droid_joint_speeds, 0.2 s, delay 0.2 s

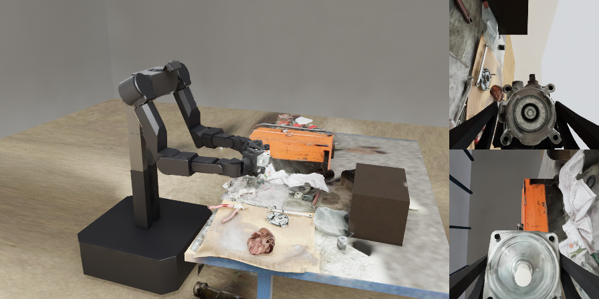R joints -28 2 -4 -66 -90 -5 64, 569 -86 189, 50 86 -1, -1 0 -100, 75. L joints 23 -1 -25 77 101 9 -15, 560 -32 186, 77 -64 -2, 3 0 100, 66. Camera 985 -1733 855, -32 88 -34, 94 34 0

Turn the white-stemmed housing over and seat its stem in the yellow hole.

[-0.01, 0.01, 0.00, 0.00, -0.01, -0.03, 0.02, 0.66, 0.02, 0.00, -0.01, -0.02, -0.03, -0.02, 0.00, 0.87]
